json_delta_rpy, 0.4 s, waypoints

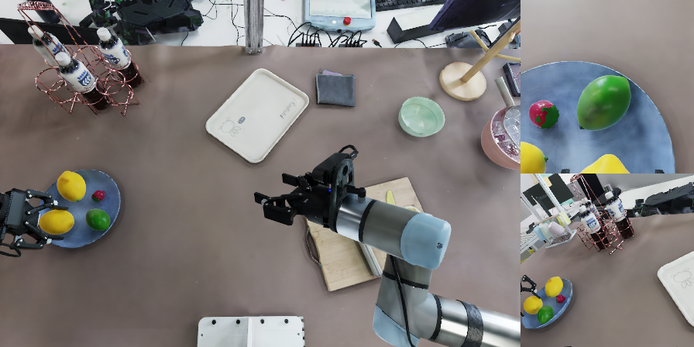R 396 -43 236, 44 73 -52, 60 -67 -43, 88. L 355 499 50, 3 -47 -88, -100 -7 0, 75. Camera 212 -14 816, 35 -2 -94, -1 -100 1

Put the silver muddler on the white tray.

{"left": {"position": {"x": -1.2, "y": 10.1, "z": 32.9}, "rotation": {"roll": 0.1, "pitch": 0.1, "yaw": 0.1}}}
